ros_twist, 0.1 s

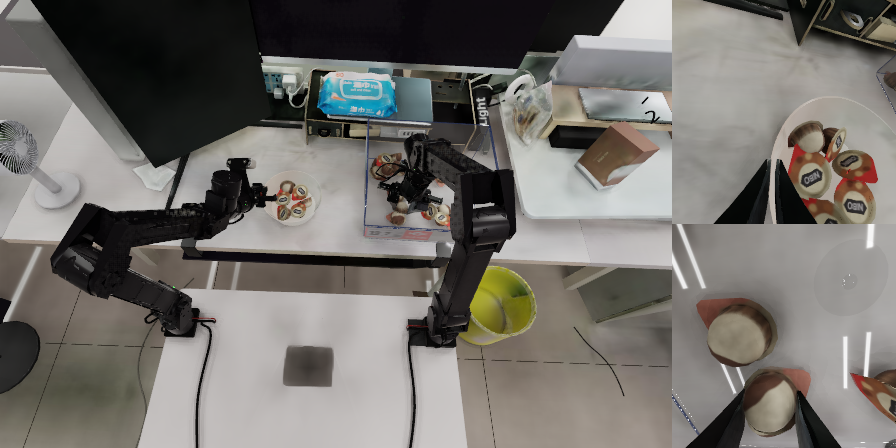R 322 -229 23, -2 12 -99, -19 -97 -11, 34. L 346 148 57, 73 -35 -59, -19 -93 32, 5. Camera -177 -49 890, 46 0 -89, 4 -100 2

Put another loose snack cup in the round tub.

right_twist: {linear: {x: -0.003, y: -0.002, z: 0.018}, angular: {x: -0.01, y: 0.02, z: -0.01}}
right_gripper: {position: 0.013}
left_twist: {linear: {x: 0.000, y: 0.000, z: 0.000}, angular: {x: 0.00, y: 0.00, z: 0.00}}
left_gripper: {position: 0.000}
